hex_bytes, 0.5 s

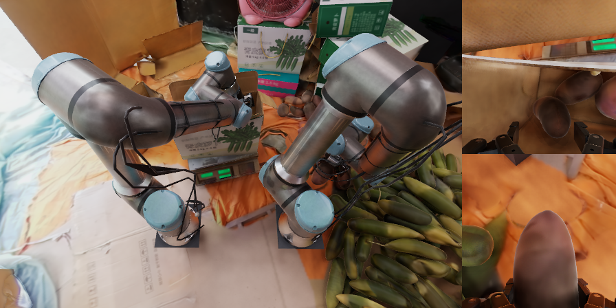R 401 1024 457, -17 97 -17, -73 -1 69, 71. L 25 840 644, 27 96 5, -95 27 -17, 70. Camera 1128, -2 88 47, 100 2 0

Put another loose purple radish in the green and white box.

940B3C517725AB3930A667FE7615A48088007FF2FE
